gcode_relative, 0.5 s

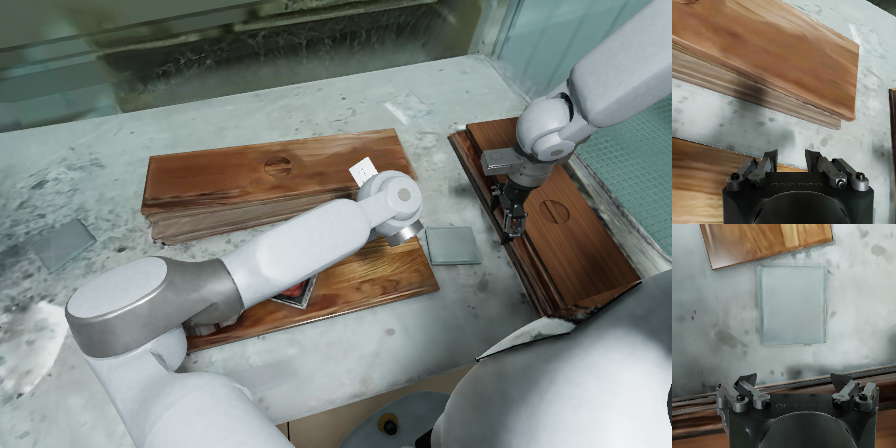R 317 -356 86, -3 -4 -100, 88 -48 0, 89. L 470 -140 123, 45 -37 -81, -8 -93 37, 33. Camera 88 196 809, 49 -27 -83, -50 -87 -1

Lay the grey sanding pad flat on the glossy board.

T1 G91 G1 X0.0 Y0.0 Z0.0 A0.0 B0.0 C0.0 S89.6
T2 G91 G1 X-58.7 Y-71.2 Z7.0 A-4.7 B4.1 C0.4 S34.5
